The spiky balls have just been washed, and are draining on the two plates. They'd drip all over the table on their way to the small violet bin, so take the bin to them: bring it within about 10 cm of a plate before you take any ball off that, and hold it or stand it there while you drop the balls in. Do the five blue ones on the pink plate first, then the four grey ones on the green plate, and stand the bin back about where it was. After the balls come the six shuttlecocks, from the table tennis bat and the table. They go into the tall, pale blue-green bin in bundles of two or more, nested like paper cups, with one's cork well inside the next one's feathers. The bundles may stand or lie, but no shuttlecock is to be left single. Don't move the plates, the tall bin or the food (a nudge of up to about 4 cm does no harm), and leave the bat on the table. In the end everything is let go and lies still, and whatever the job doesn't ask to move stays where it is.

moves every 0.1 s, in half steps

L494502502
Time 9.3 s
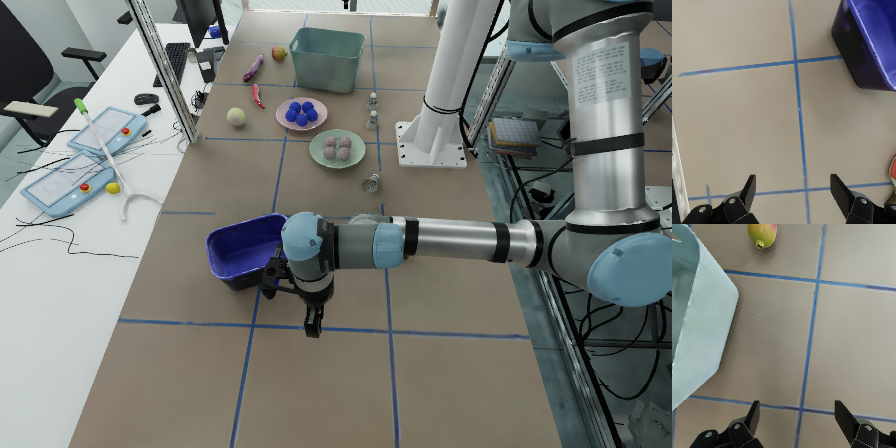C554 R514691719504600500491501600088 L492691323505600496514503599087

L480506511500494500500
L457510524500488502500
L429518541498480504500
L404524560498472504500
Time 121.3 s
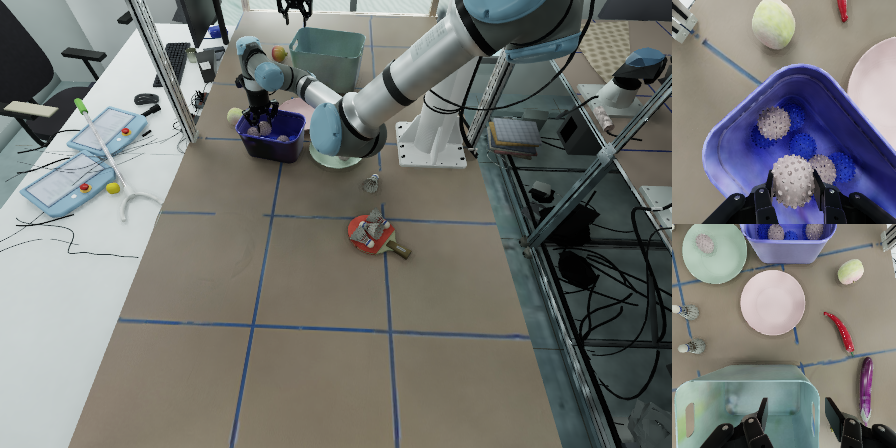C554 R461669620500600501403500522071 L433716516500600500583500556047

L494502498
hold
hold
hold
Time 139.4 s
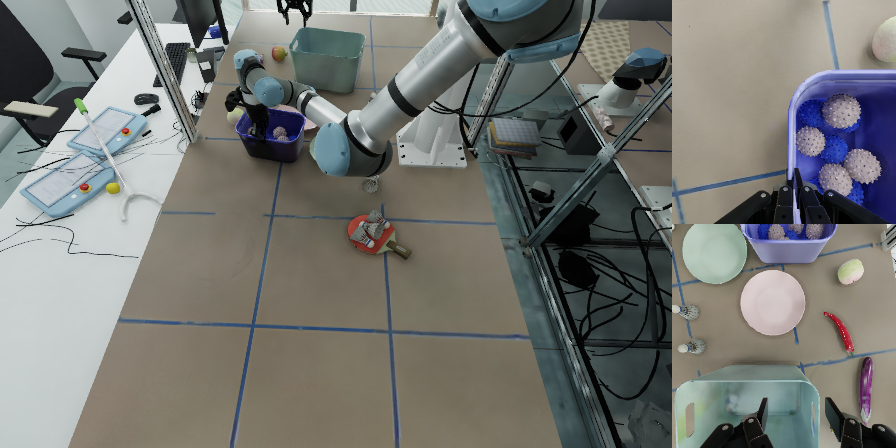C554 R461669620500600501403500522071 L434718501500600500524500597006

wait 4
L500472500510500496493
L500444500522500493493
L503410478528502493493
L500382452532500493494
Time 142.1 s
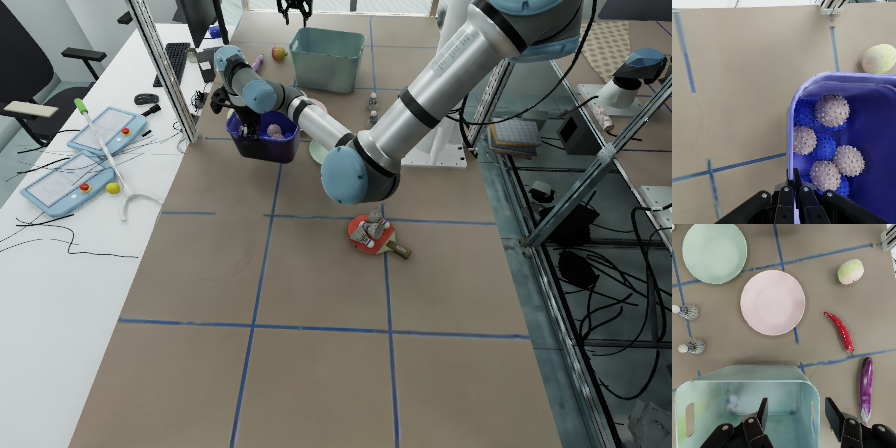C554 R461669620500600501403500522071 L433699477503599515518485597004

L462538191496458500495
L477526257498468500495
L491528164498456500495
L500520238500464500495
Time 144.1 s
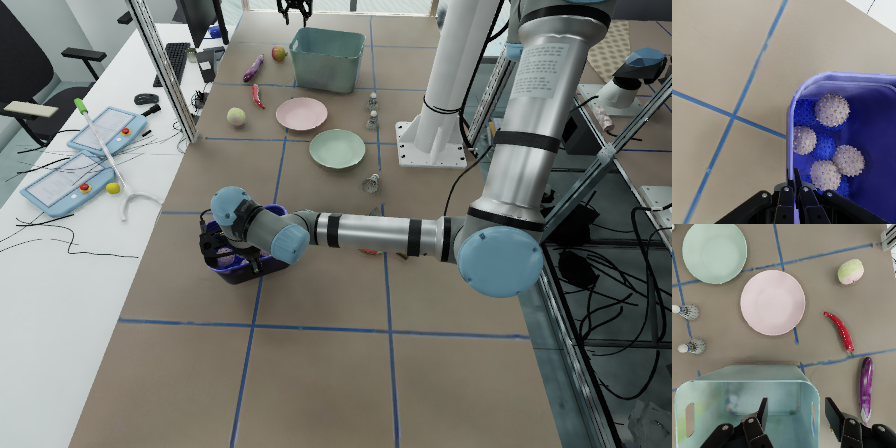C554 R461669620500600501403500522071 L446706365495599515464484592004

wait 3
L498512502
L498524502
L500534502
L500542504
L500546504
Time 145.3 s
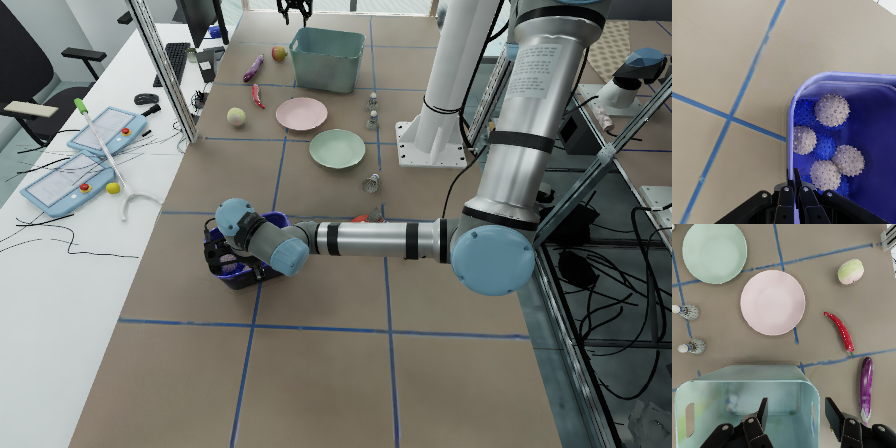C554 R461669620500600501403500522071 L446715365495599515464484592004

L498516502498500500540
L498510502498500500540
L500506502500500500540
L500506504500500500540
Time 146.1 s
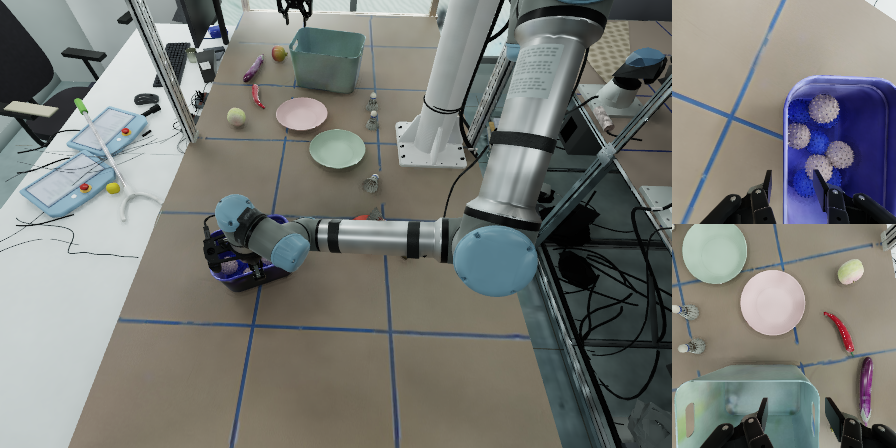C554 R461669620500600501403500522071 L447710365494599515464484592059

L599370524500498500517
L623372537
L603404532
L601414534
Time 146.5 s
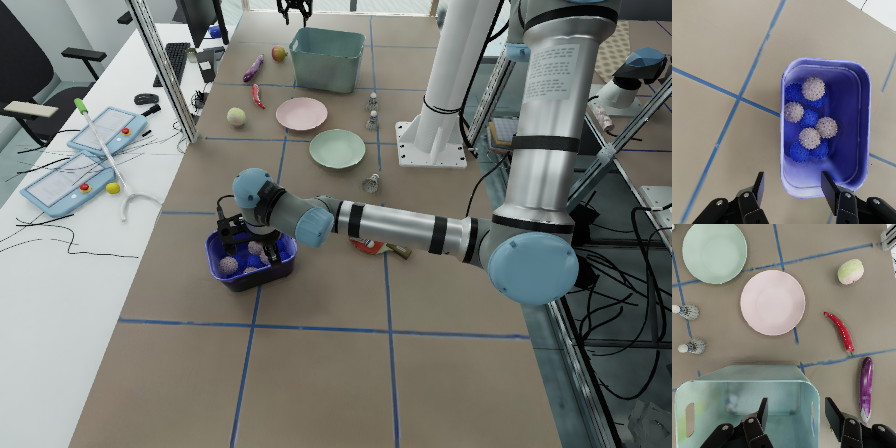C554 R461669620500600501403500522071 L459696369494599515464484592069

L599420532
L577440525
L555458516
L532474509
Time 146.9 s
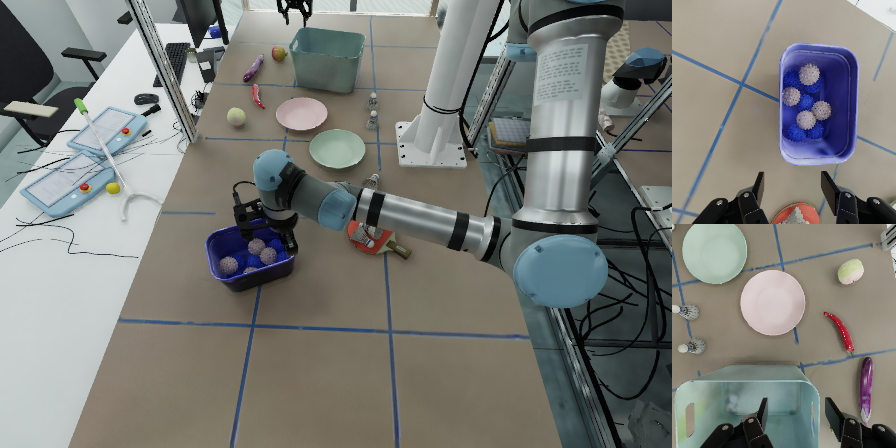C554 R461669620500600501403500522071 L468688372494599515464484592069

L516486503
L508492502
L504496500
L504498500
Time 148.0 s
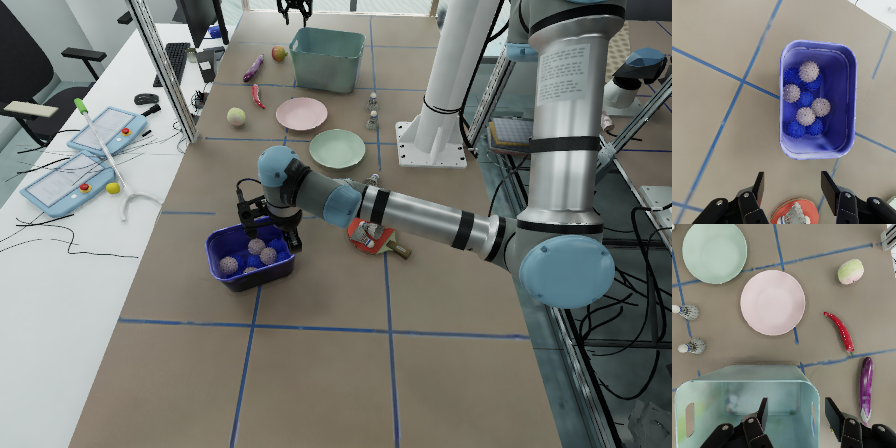C554 R461669620500600501403500522071 L470687372494599514464484592069

L532564509488518500500
L557602516482530501500
L581634523476542503500
L605656530472552505500
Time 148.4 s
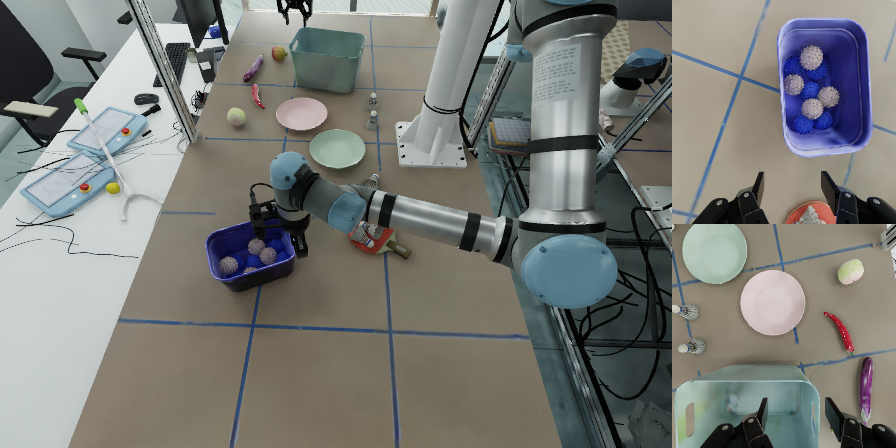C554 R461669620500600501403500522071 L476698374495600508474491596069

L627668535470562509500
L646670543470568513500
L660660550475574517500
L670640556481578521500
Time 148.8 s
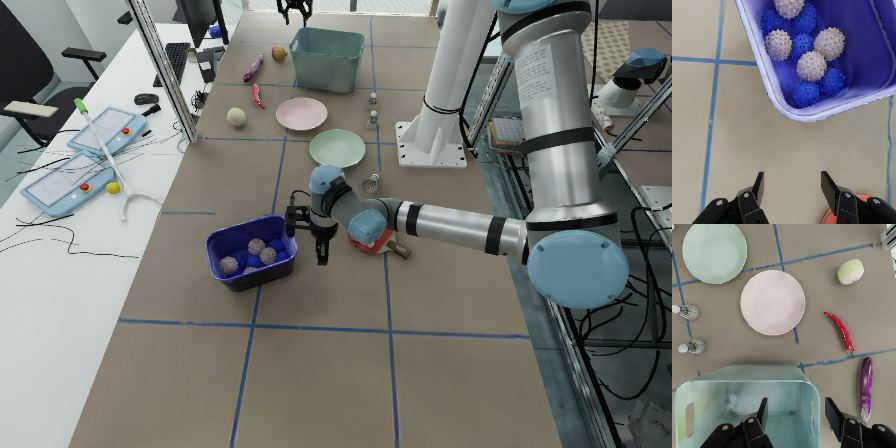C554 R461669620500600501403500522071 L493719378491600497501503600069

L675616563489578522500
L677586567499576522500
L673558570507572522500
L663530570513564522500
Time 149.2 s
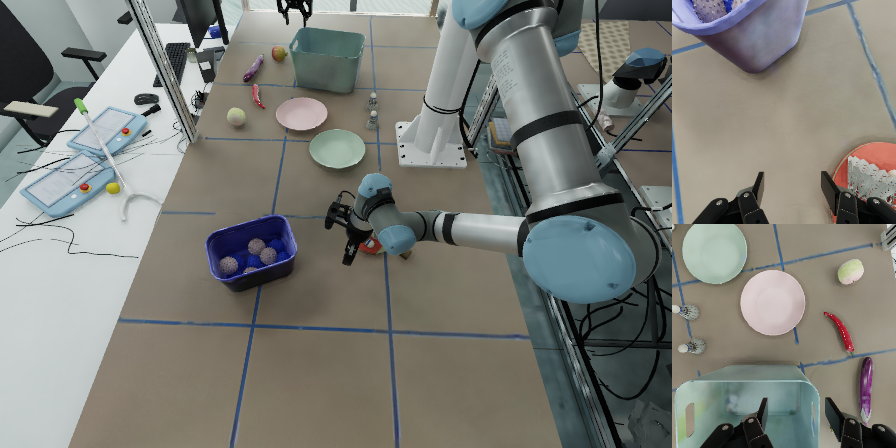C554 R461669620500600501403500522071 L514731386481598499533507594069

L651506566519558519500
L632488561521548517500
L612476554523540513500
L588472545520530509500
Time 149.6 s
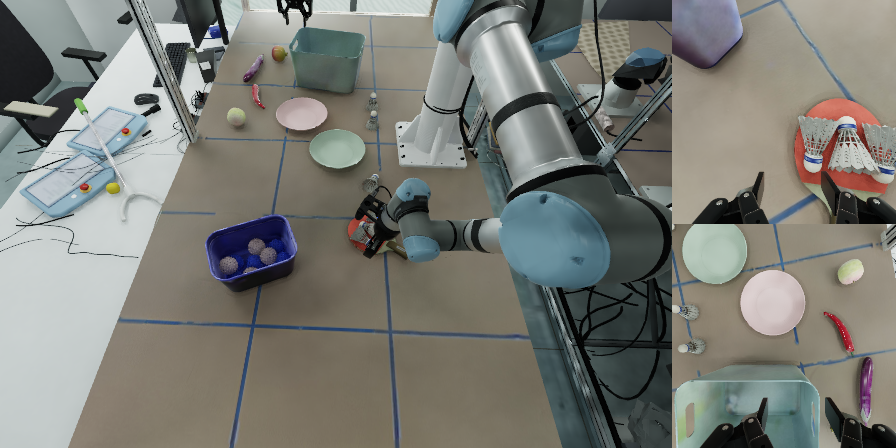C554 R461669620500600501403500522071 L530731394475596511552503585069

L563476534516522505500
L539482523510514504500
L523490513506508502500
L512494508
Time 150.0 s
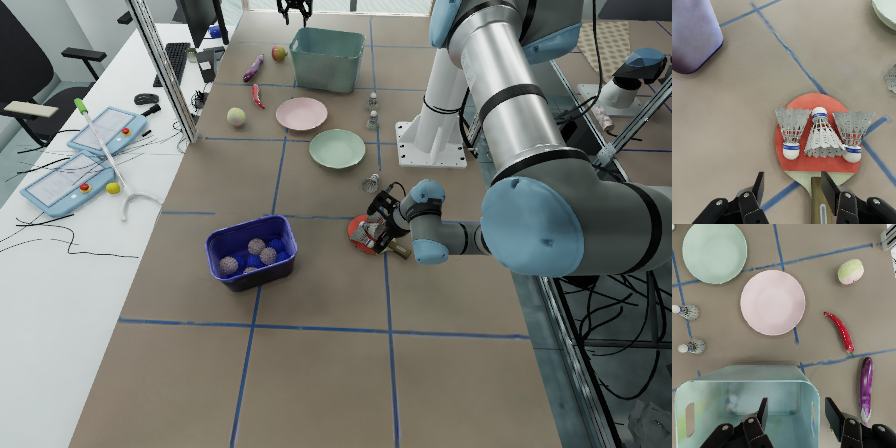C554 R461669620500600501403500522071 L536729397474595518558500582069

L506496504
L504498502
hold
hold
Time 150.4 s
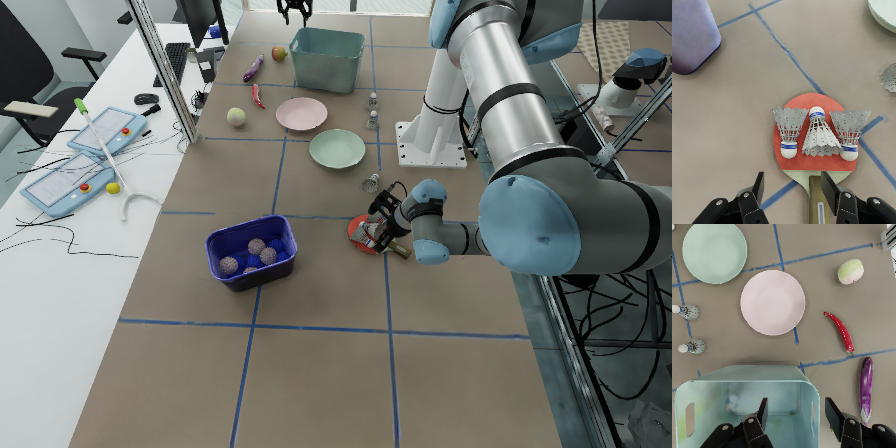C554 R461669620500600501403500522071 L537729397474595519558500581069

hold
hold
hold
L496512500500500500468
L492524500500502500468
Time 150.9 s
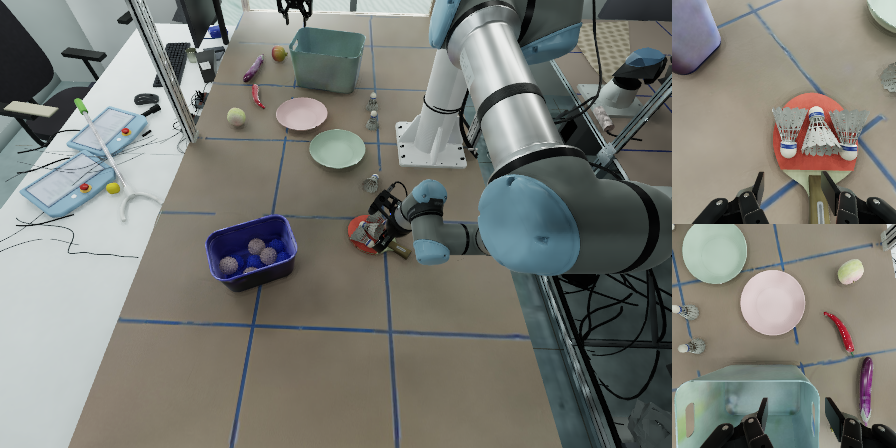C554 R461669620500600501403500522071 L537729397474595519558500581069

L490534502500502500468
L488542504500504500490
L486546505500504500481
L486546505
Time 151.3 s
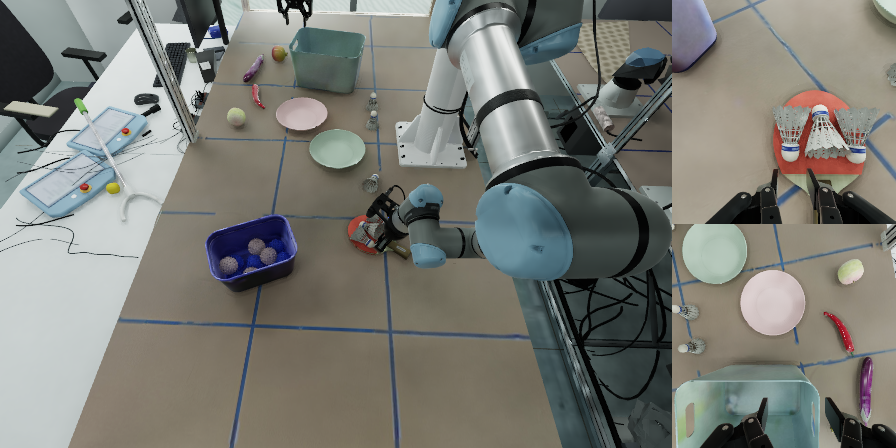C554 R461669620500600501403500522071 L536733397475595519559500580037

L484544509
L480542513
L484532513
L482524513
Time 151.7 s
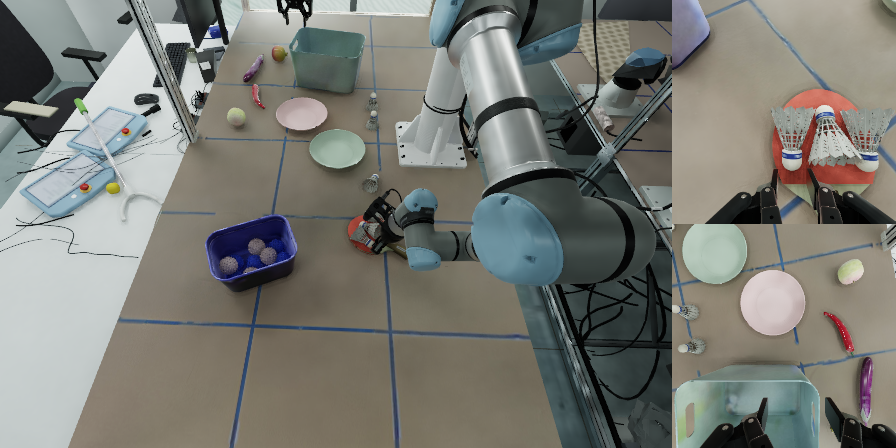C554 R461669620500600501403500522071 L534738398475595519560500580037

L481516515
L479510515
L477508517
L481506515
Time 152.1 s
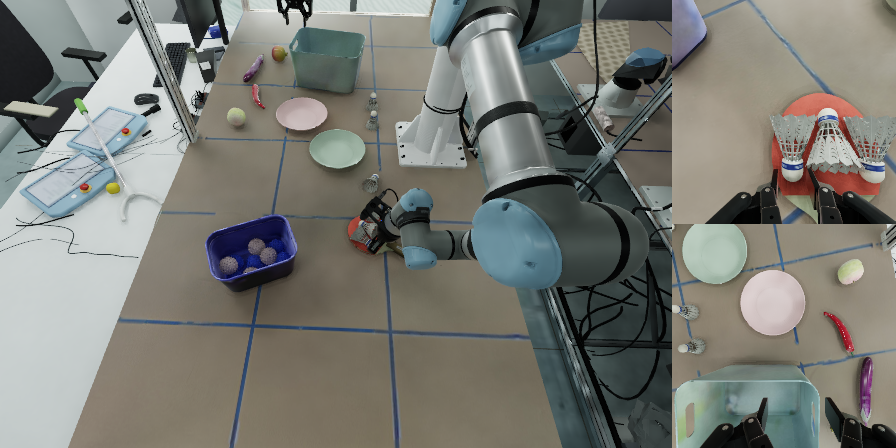C554 R461669620500600501403500522071 L532739400475595519560500580037

L484504511
L490502506500502500462
L494502504500502500462
L496502502500502500462
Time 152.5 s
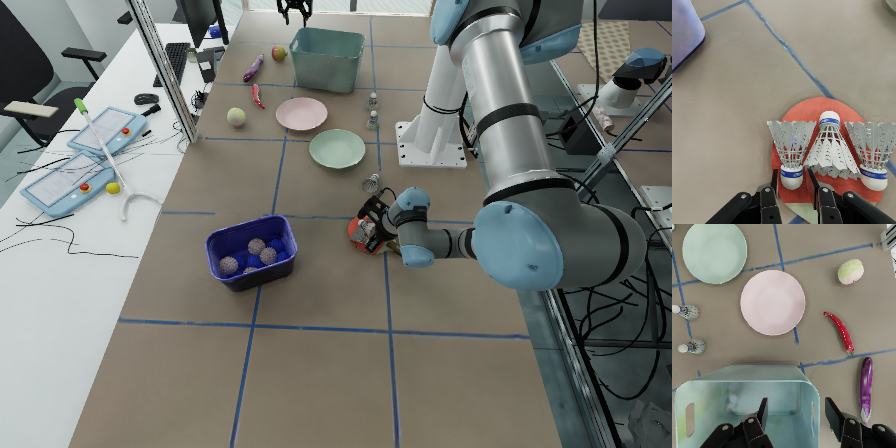C554 R461669620500600501403500522071 L530740401475595519560500580031

hold
L498502500500500500475
L498502500500500500481
L498470502498500500481
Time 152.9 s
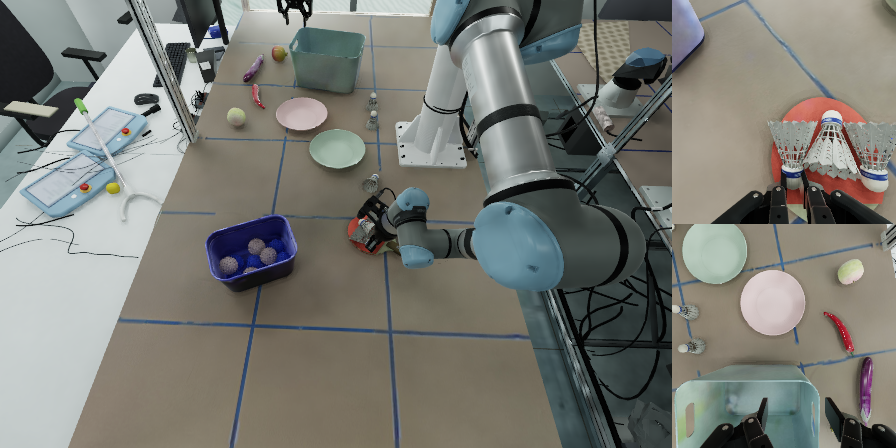C554 R461669620500600501403500522071 L530740401475595519561500580018

L496438504498500500481
L477412525486506499490
L458394544474512499490
L436390564462520497490
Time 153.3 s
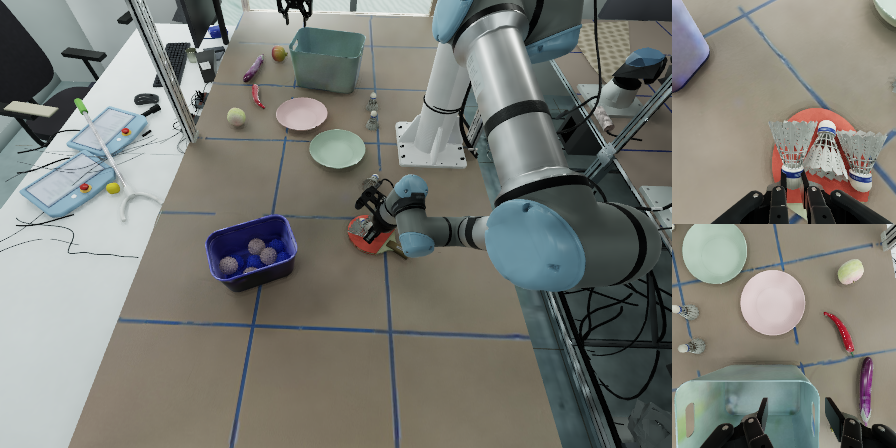C554 R461669620500600501403500522071 L527731404476596515562504578018

L421388579454524498490
L413388591450526496490
L409390593448526496490
L408390596446528494490
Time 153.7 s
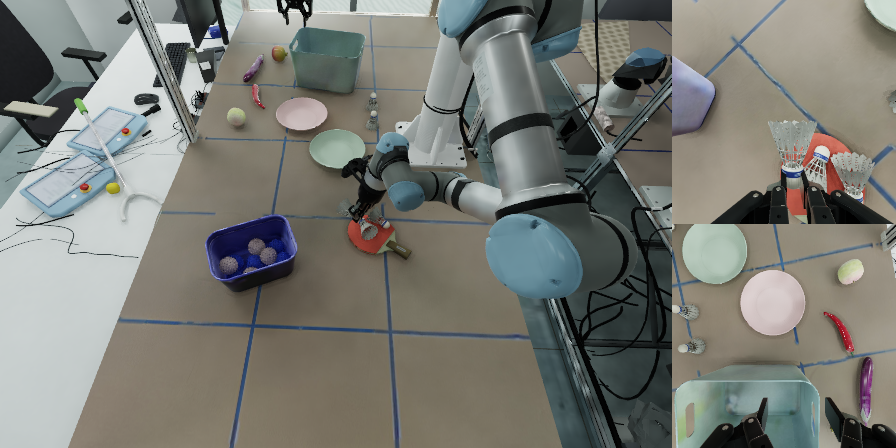C554 R461669620500600501403500522071 L515717416477597495571520567018

L408388596446528494490
L408388596446528494490
L408388596446528496490
L408388596444528496490
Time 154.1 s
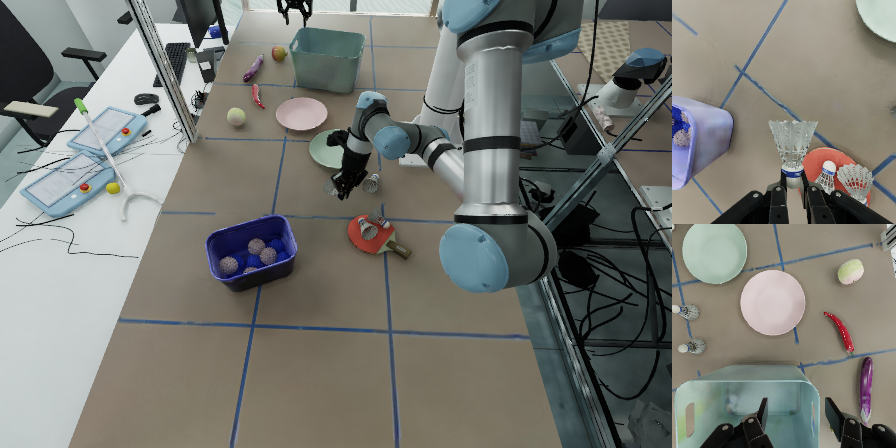C554 R461669620500600501403500522071 L505706426478595478578530554018

L408388596444528496490
L413396589448526496490
L419404583452524496490
L442428560466516497490
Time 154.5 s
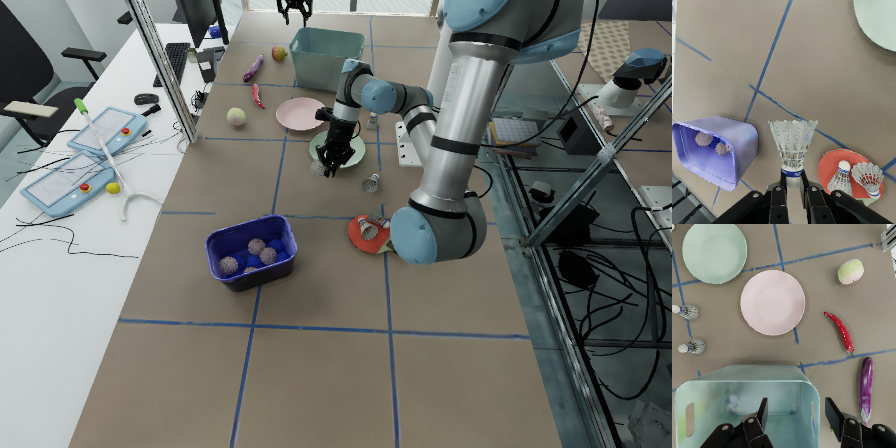C554 R461669620500600501403500522071 L495694438476589461584539537018

L461452539478512499490
L479472521488506498490
L490486508494504500490
L496494502
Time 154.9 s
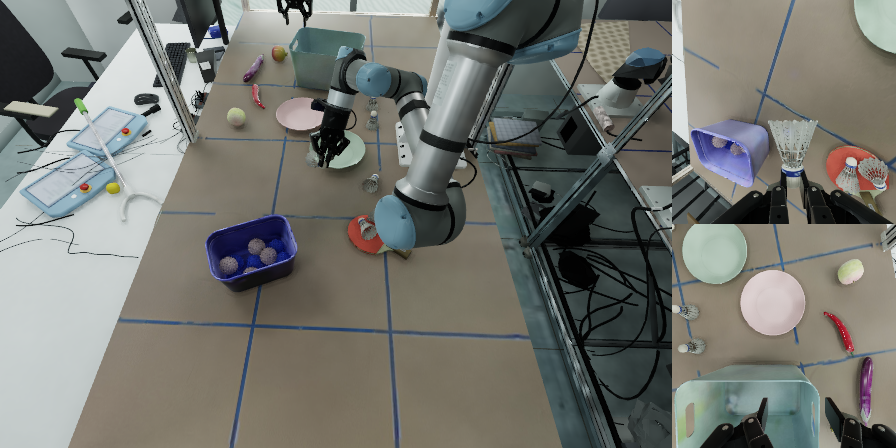C554 R461669620500600501403500522071 L491690441475586456586541532018

hold
hold
hold
hold
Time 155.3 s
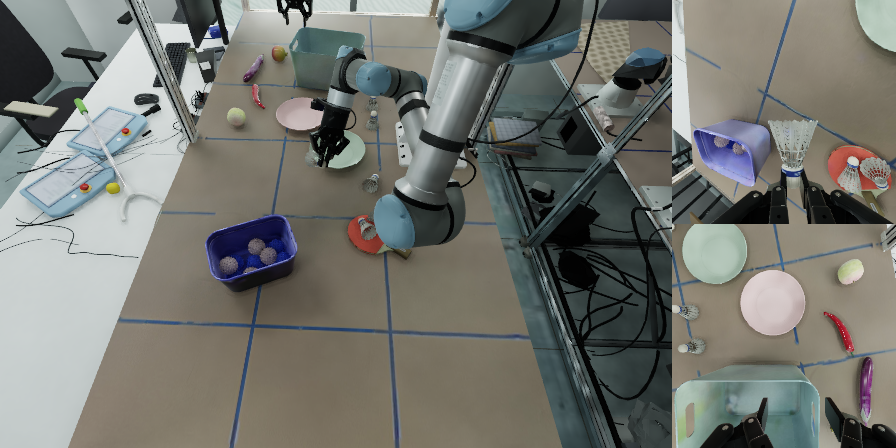C554 R461669620500600501403500522071 L491689441475586455586542531018

hold
L500504502498500498490
L492514506496500496490
L479530515490502494490
L465548525484504491490
L449564536478506489490
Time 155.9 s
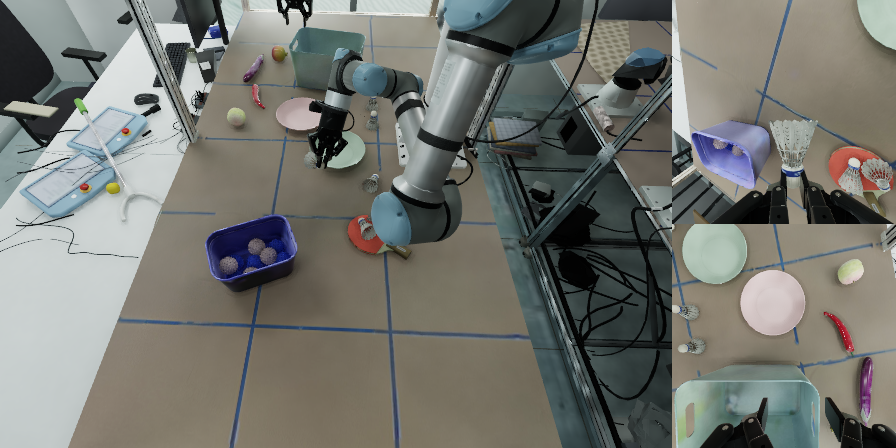C554 R461669620500600501403500522071 L489693443476584452587541529018

L438578546471508485490
L430588555467510481490
L422592563463512477490
L421592569459512474490
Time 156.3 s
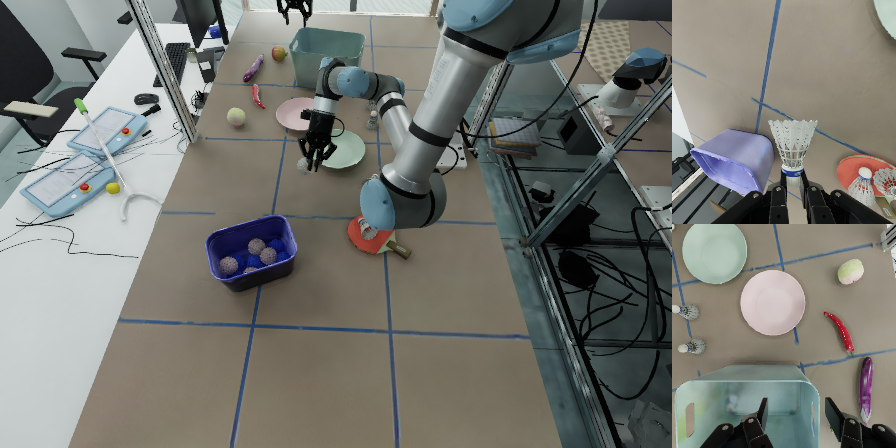C554 R461669620500600501403500522071 L481703449480579442590538520018

L419586573457512472490
L421578575455512468490
L427568577453512466490
L433554577455512466490
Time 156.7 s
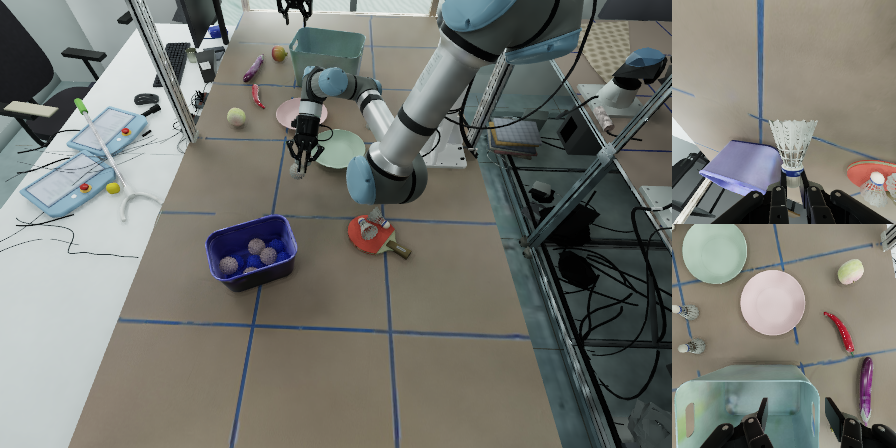C554 R461669620500600501403500522071 L471713458486569429595528509018

L441542574455512464490
L449528570457510466490
L456514566459510466490
L464504557463508467490
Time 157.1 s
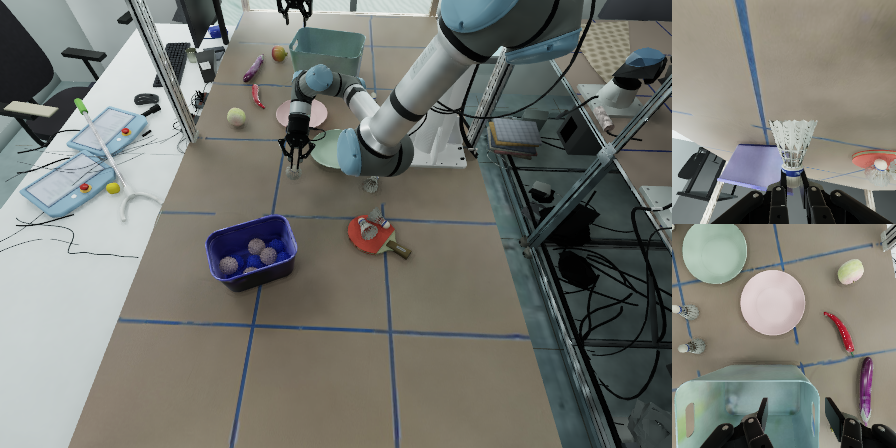C554 R461669620500600501403500522071 L464717466492557418599515500018

L472496551467506469490
L478490543473504473490
L485488535477504479490
L489488524483502485490
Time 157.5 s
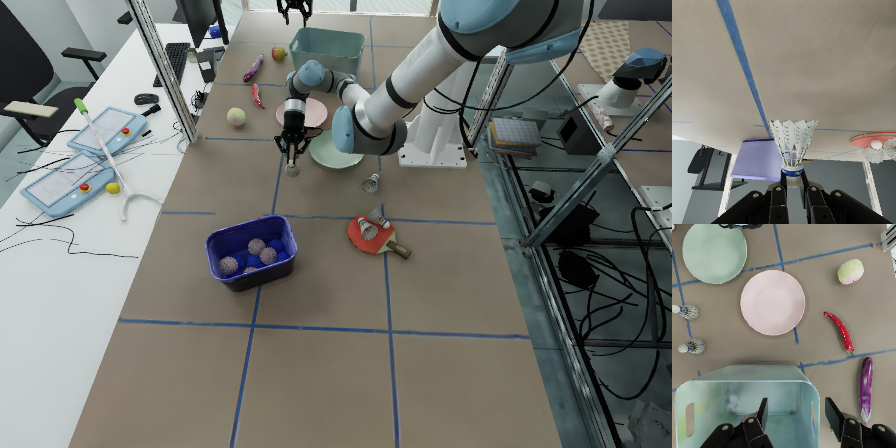C554 R461669620500600501403500522071 L462717471496547412600504497018

L495490516490502490490
L496494510494500494490
L498496506
L498498504
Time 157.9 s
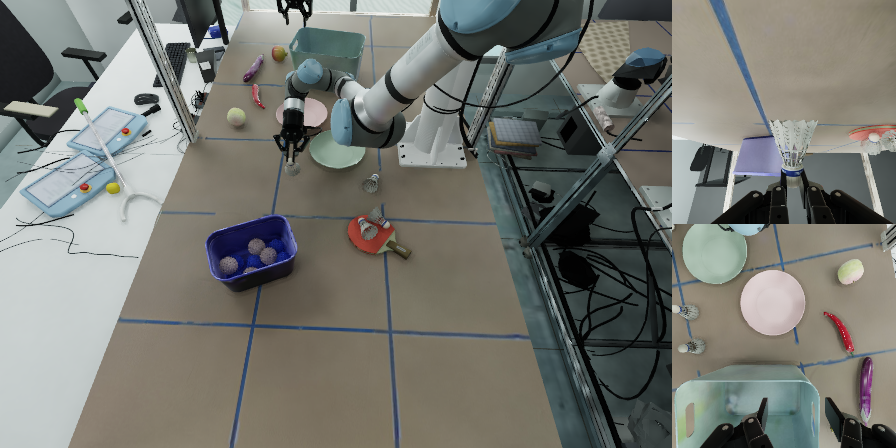C554 R461669620500600501403500522071 L461716473497544410600500496018

hold
hold
hold
hold
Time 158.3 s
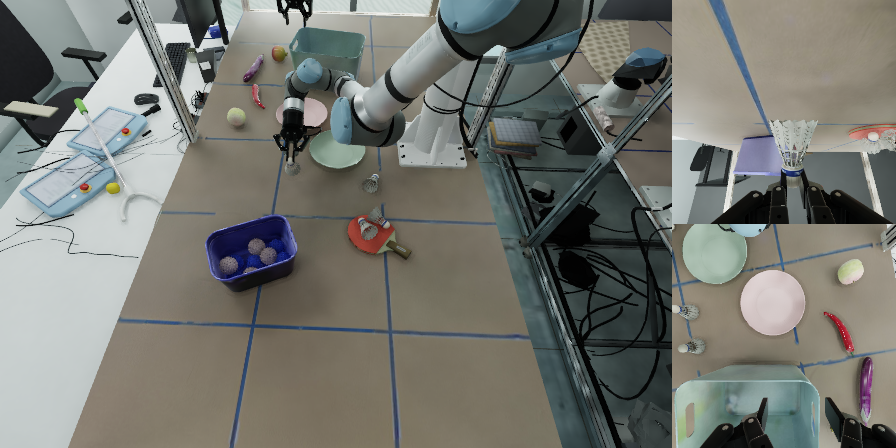C554 R461669620500600501403500522071 L461716473497543410600500497018

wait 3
L500510498
L500522498
L500534498
L500544498
L502548502
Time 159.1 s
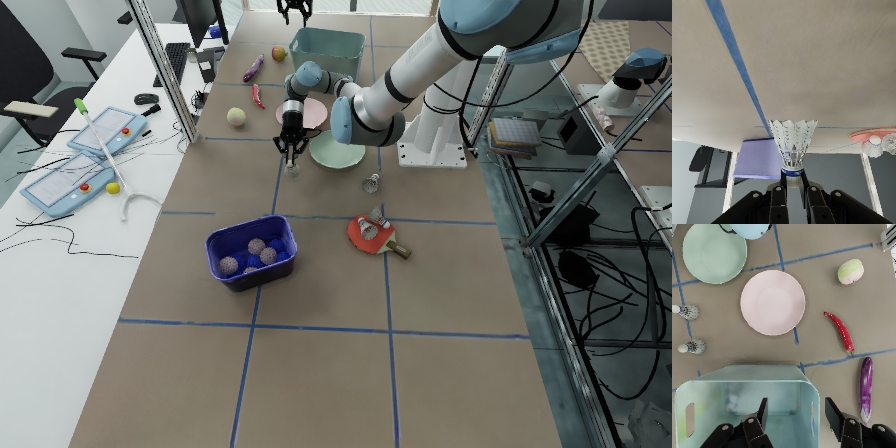C554 R461669620500600501403500522071 L461719472497544410600500497018

L504552504
L504552504
L504542502
L504530502
